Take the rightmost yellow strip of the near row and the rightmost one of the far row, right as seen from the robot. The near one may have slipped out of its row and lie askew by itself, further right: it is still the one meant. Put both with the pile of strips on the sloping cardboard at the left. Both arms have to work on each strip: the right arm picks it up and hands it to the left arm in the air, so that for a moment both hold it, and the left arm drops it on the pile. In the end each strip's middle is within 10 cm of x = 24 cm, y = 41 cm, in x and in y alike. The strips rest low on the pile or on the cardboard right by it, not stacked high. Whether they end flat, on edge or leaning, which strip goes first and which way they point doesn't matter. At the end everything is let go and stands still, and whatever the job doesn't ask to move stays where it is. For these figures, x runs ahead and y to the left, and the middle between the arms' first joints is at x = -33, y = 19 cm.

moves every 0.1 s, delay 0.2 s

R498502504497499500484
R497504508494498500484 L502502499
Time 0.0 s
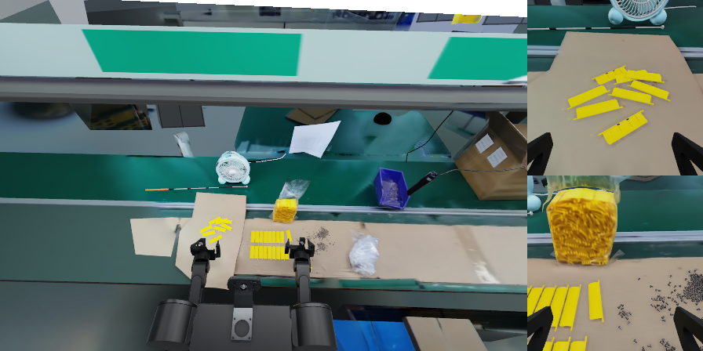C548 R549790397503533594600501496099e555791276 L431795396501536593600499499099e420791275

R493506519488496499474 L502503499
R489507529482494498484 L502502500
R488512537479492497475 L502502500
R488520538476492497484 L502502500
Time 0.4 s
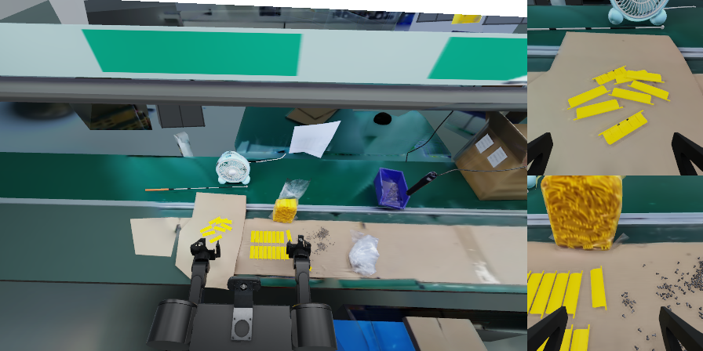C548 R547795399501548588600500499070e556791282 L431795396501536593600499499099e420791275

R492528530477493497481 L501502500
R494529522480494498491
R500529511485496498495
R502525507491497499500
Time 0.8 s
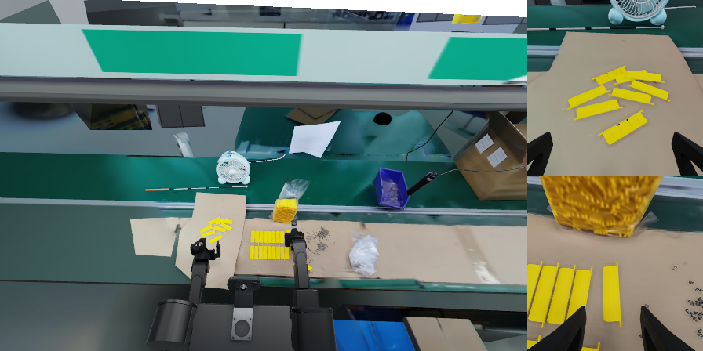C548 R542803410494574567600499510041e558789302 L431795396501536593600499499099e420791275

R503516504496499499500
R504509504
R503501504
R503499504
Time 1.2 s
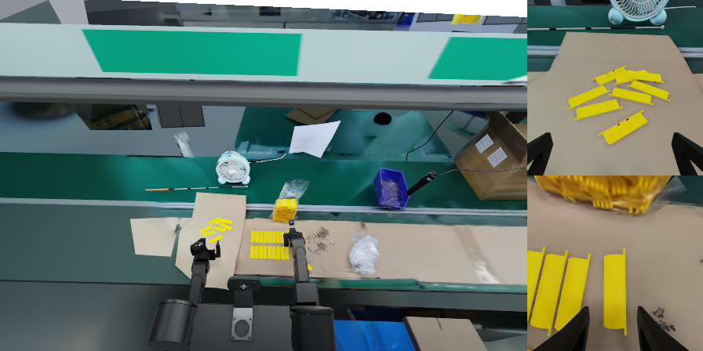C548 R541812411493582557599499513039e559787307 L431795396501536593600499499099e420791275

R502498504
R502497504
R502497504
R502497504
R503497504
R503498503
R501499502
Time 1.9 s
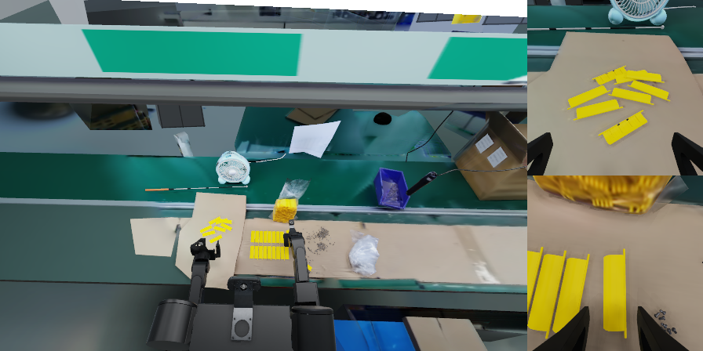C548 R541812412493582557599499513039e559787307 L431795396501536593600499499099e420791275

hold
hold
hold
hold
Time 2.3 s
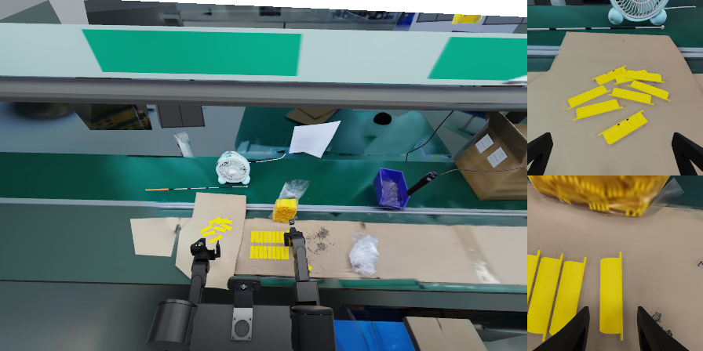C548 R542812412493581558599499513039e559787308 L431795396501536593600499499099e420791275

hold
R499503499500499501500
R499506499
R500510498
R500511497
R499510496
R499510496
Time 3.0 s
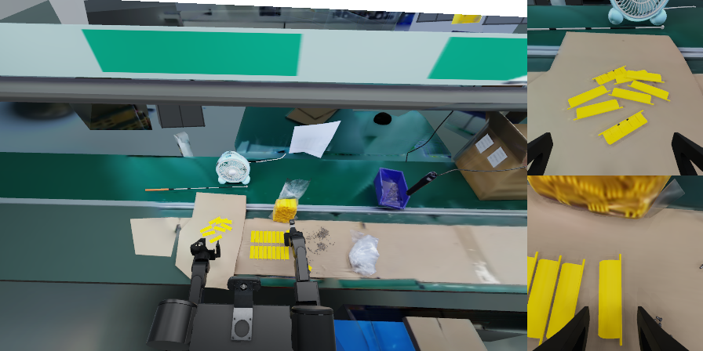C548 R542813413493581559599499513039e560787308 L431795396501536593600499499099e420791275

R499511496
R499513495
R499513495
R499510495
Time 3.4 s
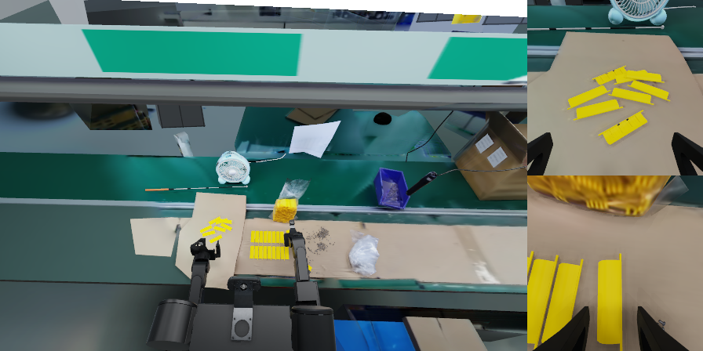C548 R542815413493580559599499514039e560787308 L431795396501536593600499499099e420791275

R499508495
R499506495
R498506495
R498506495
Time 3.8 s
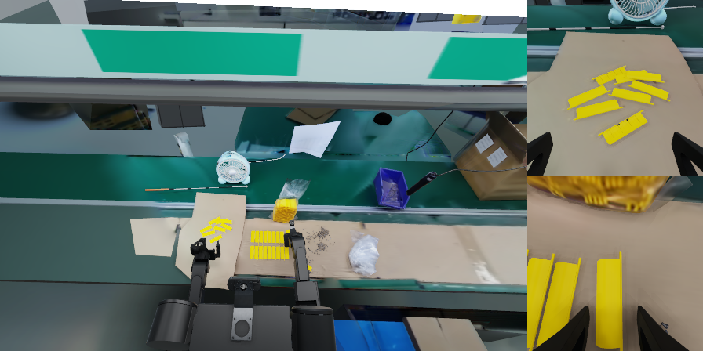C548 R542816413492581559599499514039e560787308 L431795396501536593600499499099e420791275

R498506495
R499504496
R499504496
R499504496
R499504496
R499504496499499500494
R499505497499499500494
R500504497500500500490
R499504497499500500493
R499503497499500500490
R499503498499499500494
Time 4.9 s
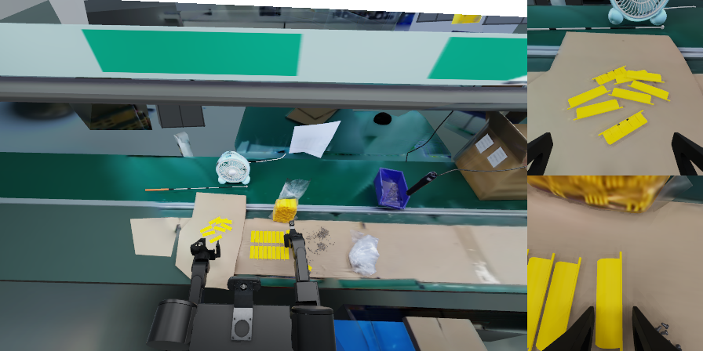C548 R542816413492580559599499514029e560787308 L431795396501536593600499499099e420791275

R499503498499499500476
R499503498499500500479
R499503499499500500481
R499503499499500500481
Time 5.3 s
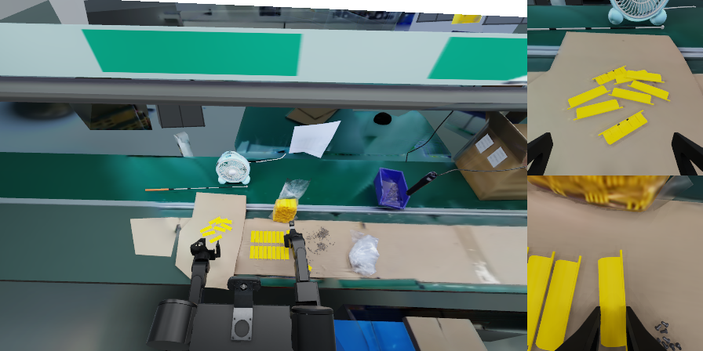C548 R542817413492580559599499514020e560787307 L431795396501536593600499499099e419791275

R500503499499500500481
R500502499
R500502499
R499502499
R499503499
R500503499
R500503499
R500503499
R500503499
R499498499500496500490 L503498500500503500494
R499493499500493501490 L505496500500507500494
R498479498501485502490 L508491500501515501490
R497465498503477501490 L511486500501522501494
R496448498506474500490 L517480501502527503490
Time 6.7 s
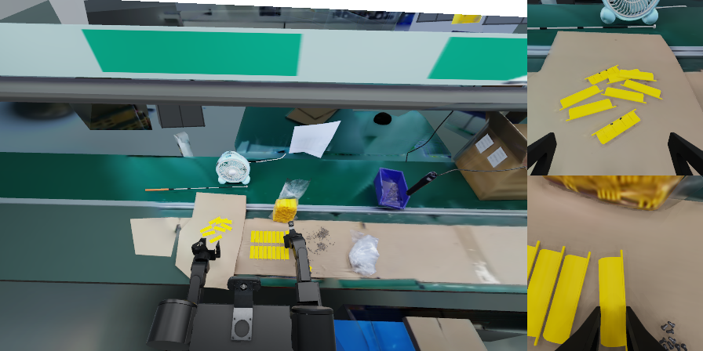C548 R540816411485581556597502523020e563786307 L434795396509536593600497491092e416790276

R489435500509472502490 L522476504503529503493
R474431500511471503490 L530478504502530502489
R467436498511471502490 L533482503502529502494
R458448492510470503490 L537486503501529501490
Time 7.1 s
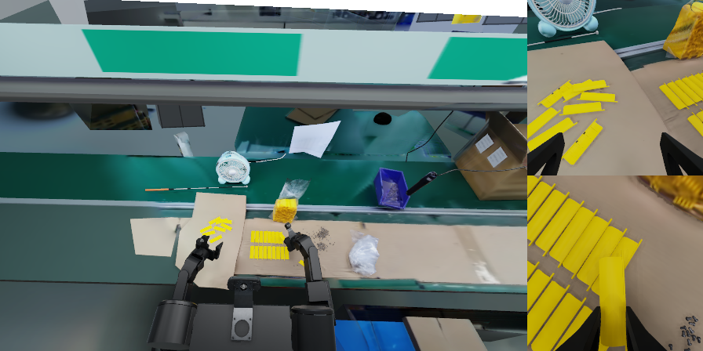C548 R533806403460581544580508559020e573782308 L444787395545535582588498453078e400785283

R456458490509470503490 L539490503501529501494
R455465492508470503490e512475538 L539495504501529502490
R456471495508470503490e510471544 L538499503500529502494
R465480500507473500490 L536503504500529501492
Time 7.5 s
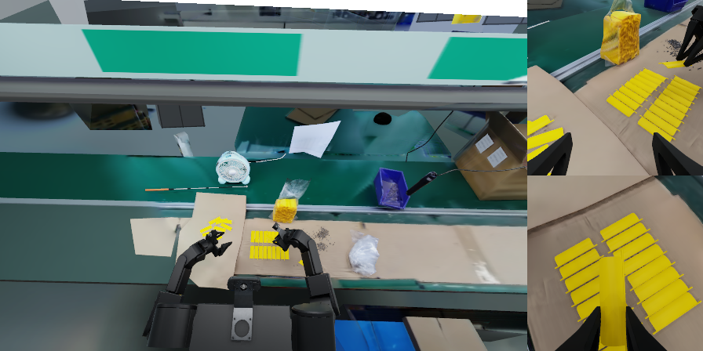C548 R515793395438574526546507588020e576777316 L461781394576533556559499420065e392779300

R468484503505478501490 L533506505500529501500
R470486506504485502490 L528510506499525502500
R468484508504490503490 L528510506498521501500
R476484509504495503490e491490519 L530508503498514499500
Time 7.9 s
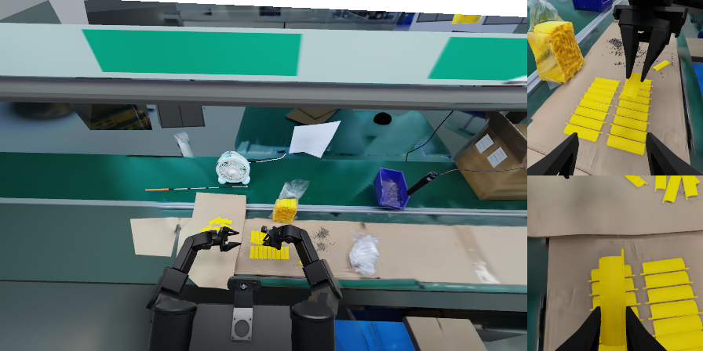C548 R502790391432573506512503599020e577769329 L474781393592534519520502402056e392771321

R484484510504499502490e497490515 L528509503498509500500
R494485510504500500490 L522507500500505500500
R496483509504499501490 L518505501
R497482510505499501490 L515500500e504498506
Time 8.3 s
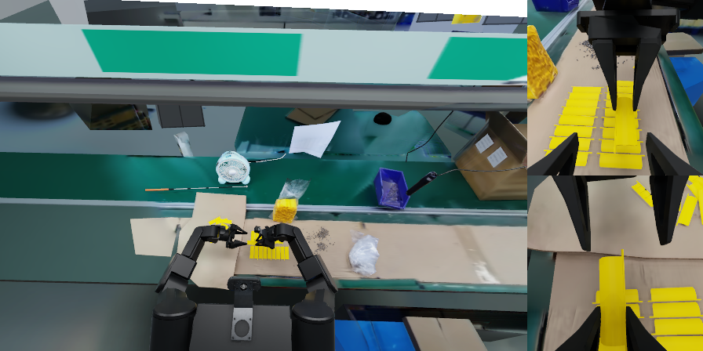C548 R494790390430571501505503600020e574768333 L483784394594534502502500400056e398768333

R498483511505500501490 L511500500e501496506
R498482511504500501490 L506502498
R498483510504500501490
R498486508504500501490
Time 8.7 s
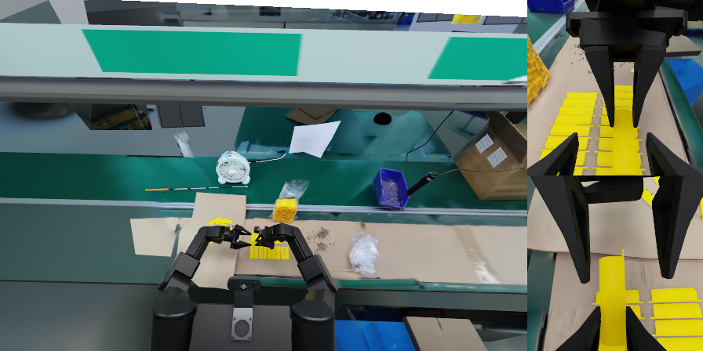C548 R494790391430571501505503600020e574768334 L488785393594533500500500400056e401767335

R499493503 L501499501
R500497501 L501499501
R500498501 L501498501
R500498501 L501498501
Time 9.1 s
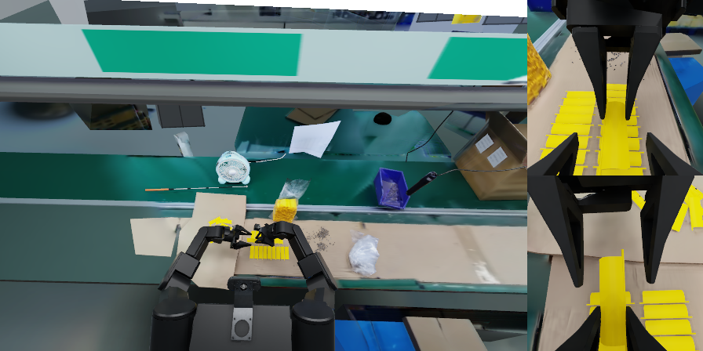C548 R493787393430571503505501600020e574766335 L488786393594534500500500400056e401767335

L501498500
hold
hold
hold
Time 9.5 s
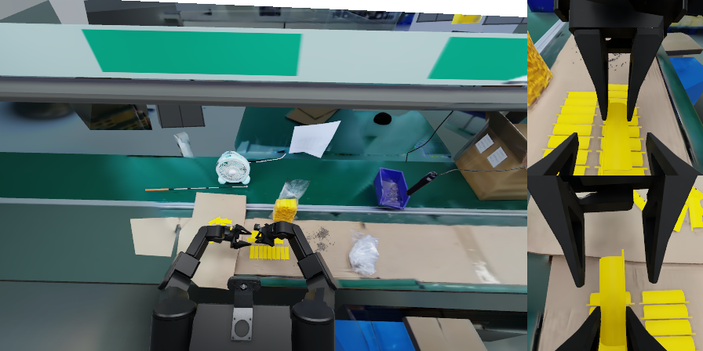C548 R493787393429571503505501600020e574766335 L488785394594534501500501400056e401767335

L501503498
L502506495
L501506495499500500460
L500504497499500500460
L500503497499500500460
L500502498499499499479
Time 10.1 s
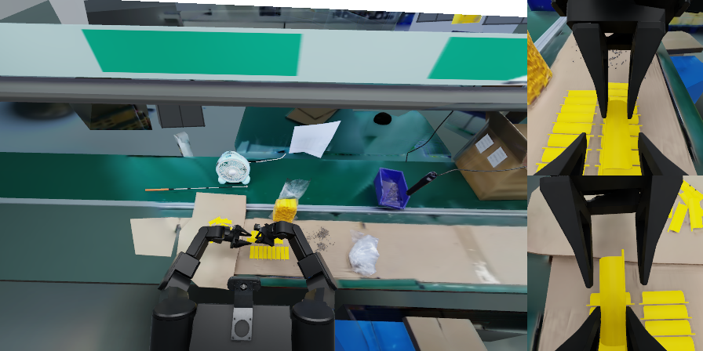C548 R493787393429571503505501600020e574766335 L488786394594534501500501400032e401767335

L499503499499499500481
L499504498499499500481
L500503498499500500481
L500503498
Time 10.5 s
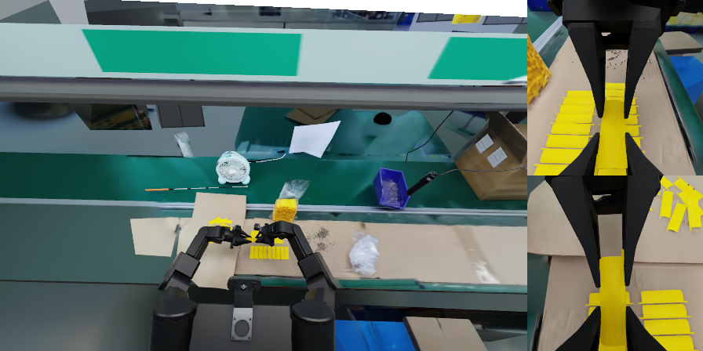C548 R493787393430571503506501600020e574766335 L488786393594534500500501400020e401767335

L500502499
hold
L500501499
hold
R500500500500500500523
R500500500500500500523
R500500500500500500520
R500501500500500499505 L500498501
L500497502
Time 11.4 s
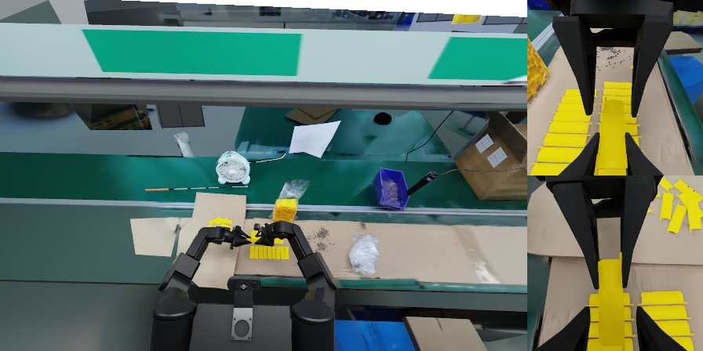C548 R493786393429570503505500600039e574766335 L488787393594534500500500400020e401768334

L500497502
L500498501
R507500499 L494497501
R513499499 L488497501
R533501497500502499500 L471496505500498500490
R550503495500504498500 L454496509500496502490
R566509489499509496500 L437500518500491504490
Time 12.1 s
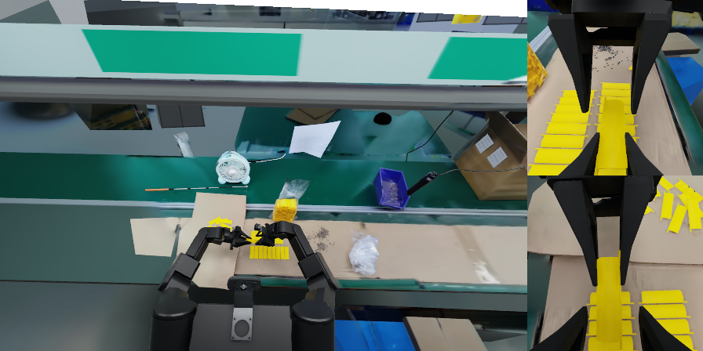C548 R495786393429570503505500600041e576766334 L487786392594533499499500400020e399767334

R569516480497511496500 L432503523500488504490e462478491
R568522472496515495500 L432510527499484505490e466480488
R567520474497518494500 L431517528498481508490
R564520472498519494500 L437523527497479506490
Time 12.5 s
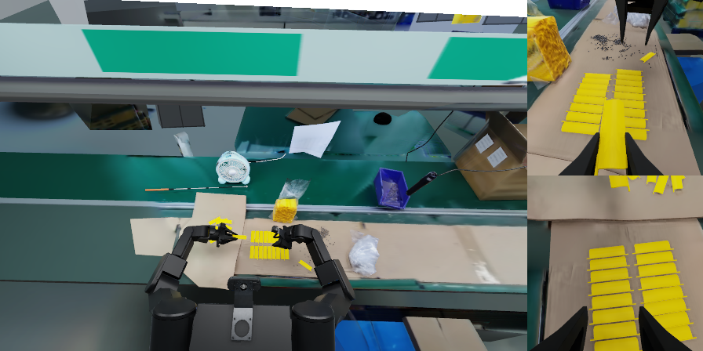C548 R519786390433573512517499599041e591763323 L467786398593534510510500401020e389763330

R564523472498520493500 L441527525497479506490
R562528471498518493500e527492441 L449535519496480506490
R560532471497516494500e523489445 L457537516497482505490
R551536474497514494500 L471534509497486503490
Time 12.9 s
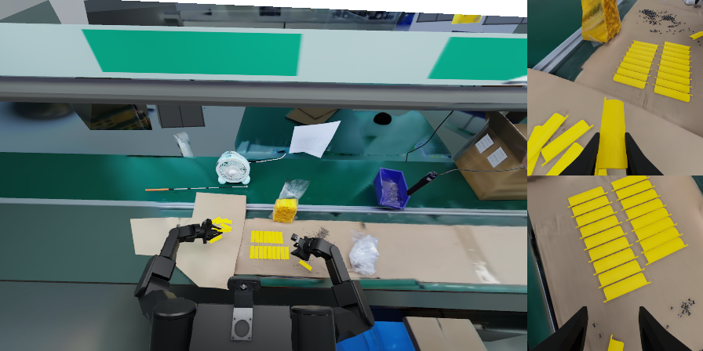C548 R544793382444578529543498590041e602763301 L445793410584542533536501407020e382760326

R542539477497512495500 L480532504497488503490
R524538482497507498500 L491524500498492502490
R517537487496505499500 L498517498498496501490
R509530491496504500500 L502509499
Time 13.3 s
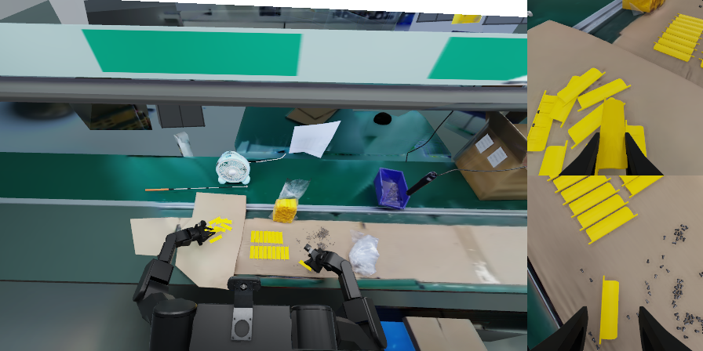C548 R561804374455581538558494582041e607762286 L434805414574548547553502415020e381761323

R503525490496502501500 L502505500
R498518490497501501500 L501504499
R500514491497501500500 L501504499
R498511491497501501500 L501504499
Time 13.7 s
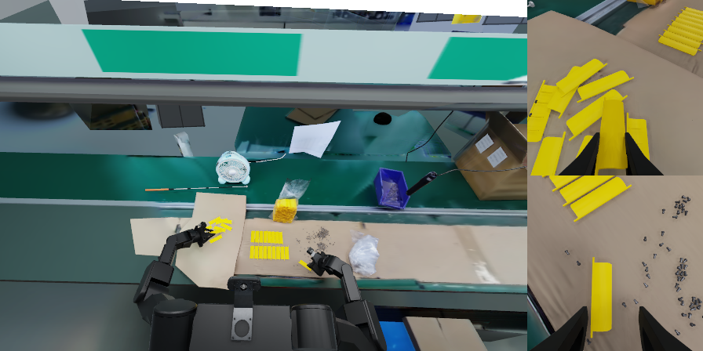C548 R564810374457582539560493580041e606762283 L434807414573548549555501416020e381762322

R498510492497501501500 L501504499
R498511491497501501500 L501504499
R498510491497500501500 L500503499
R499509493
R500504497
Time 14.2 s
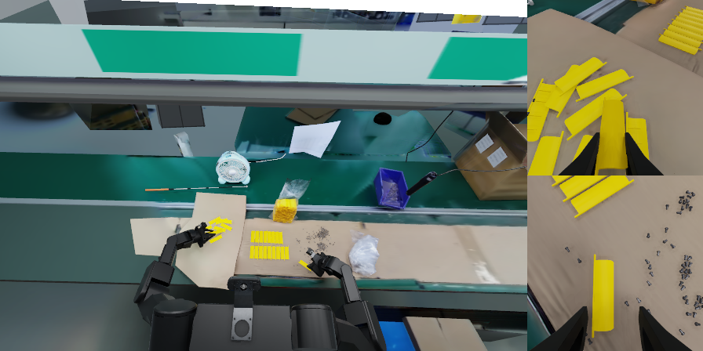C548 R564812373457582538560494580041e606763283 L434808414573548548555501417020e382763322

R499502498
R499502498
R499501499
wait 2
R499503499 L500500500500500500531
R498506498 L500500500500500500531
R498510497500499500500 L500495500500500500527
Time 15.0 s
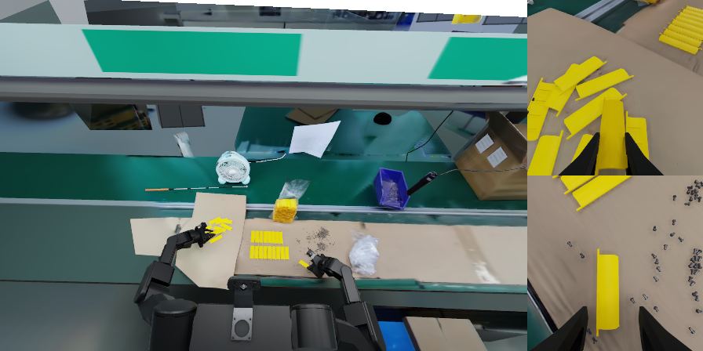C548 R564813372457582537561496579041e606763282 L434808414573549549555501417020e382763322

R498512497 L500490500500500500507
R500510498 L501481500
R499507498 L500477500
R499505498 L500475501
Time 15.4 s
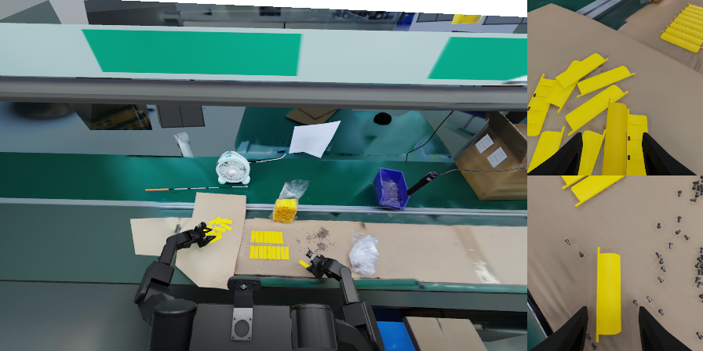C548 R564816372457582538561495579041e605764282 L434808414572550548556499417049e382763321

R499504498 L498478501
R498504498 L495485500
R498504498 L493487500
R498505498 L493487500
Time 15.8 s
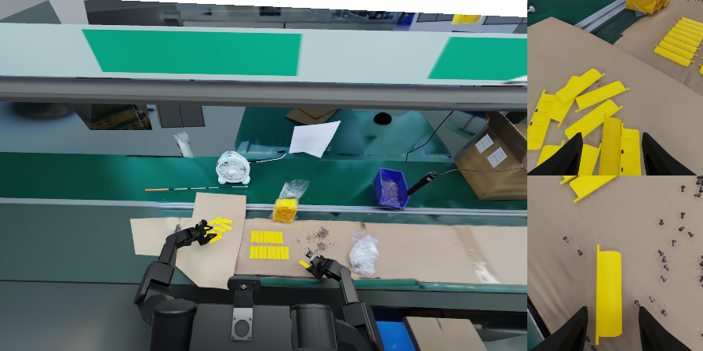C548 R564817372457582538561495579041e604765282 L436802414573549548556499417049e382763321

R499505498 L494485500
R499504498 L495485500
R499505498 L495485500
R499505498 L494487499
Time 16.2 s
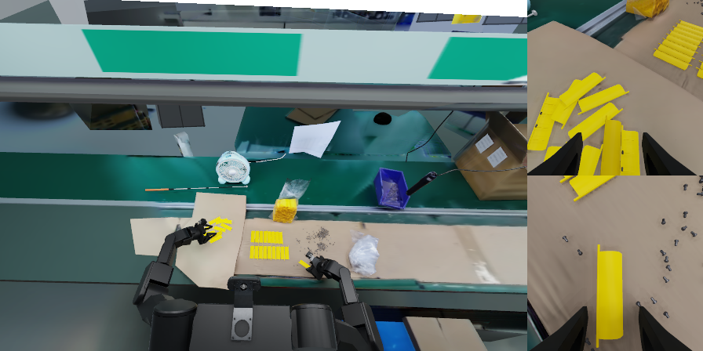C548 R564818372457582538561495579041e604765282 L436799414573549548556498417049e381763321

R499505498 L494490499
R499505498 L494493499
R499505498 L494494499
R499505498 L494494500
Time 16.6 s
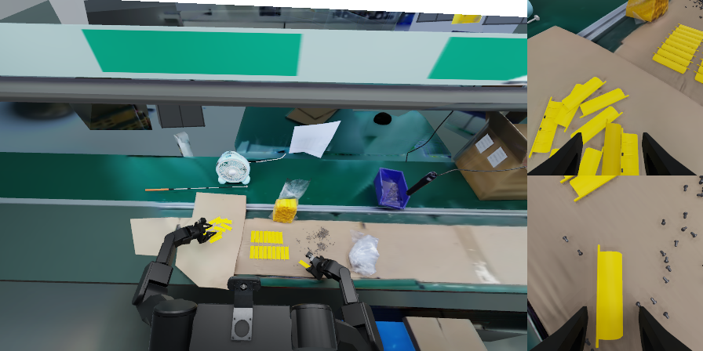C548 R564818372457582538560495580041e604765282 L436797414573549548556499417049e380762320

R499505498 L494494500
R499505498 L496495500
R499505498 L499496500
R499505498 L501497500
